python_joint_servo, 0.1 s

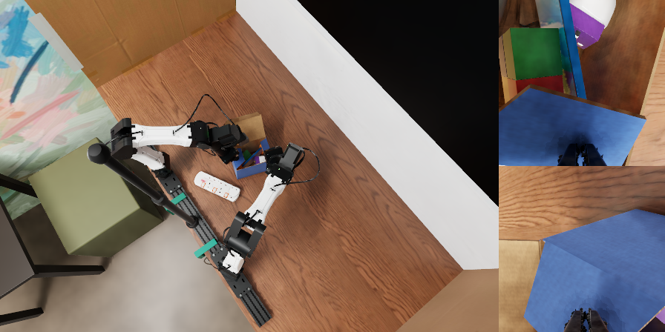R joints 24 107 84 -33 -33 49, 389 25 168, 20 67 -71, -17 -69 -70, 0. L joints -27 74 56 -43 9 -31, 269 86 161, 34 -34 -88, -4 -94 35, 0. Camera 56 -272 1349, 19 24 -95, 81 -59 1
right.servo_j([0.424, 1.867, 1.466, -0.577, -0.571, 0.858])
right.gripper.move(0.000)
left.servo_j([-0.471, 1.297, 0.977, -0.755, 0.160, -0.535])
left.gripper.move(0.000)

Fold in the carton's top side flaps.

right.servo_j([0.450, 1.846, 1.423, -0.564, -0.583, 0.880])
left.servo_j([-0.467, 1.324, 1.008, -0.740, 0.156, -0.533])
